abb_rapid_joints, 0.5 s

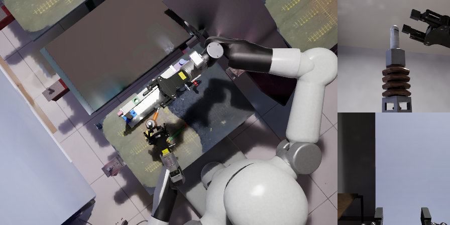R joints 110 45 -112 -89 114 -20 49, 447 32 436, 1 97 26, 100 -1 2, 46. L joints -6 41 56 -116 -3 -28 51, 392 91 212, 84 -22 50, -26 -97 0, 14. Camera 329 67 1302, 6 -5 -100, -63 -77 0
T_ROB_R: MoveAbsJ [110.0,45.0,-112.2,-89.2,114.3,-19.7,49.3], vmax, fine, tool0;
T_ROB_R: g_MoveTo 46.3;
T_ROB_L: MoveAbsJ [-5.6,41.4,56.5,-116.0,-2.9,-27.6,50.6], vmax, fine, tool0;
T_ROB_L: g_MoveTo 13.7;

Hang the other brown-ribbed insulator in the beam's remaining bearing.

T_ROB_R: g_MoveTo 46.5;
T_ROB_L: MoveAbsJ [-16.1,53.7,53.6,-120.8,-27.1,-32.6,30.6], vmax, fine, tool0;
T_ROB_L: g_MoveTo 0.0;
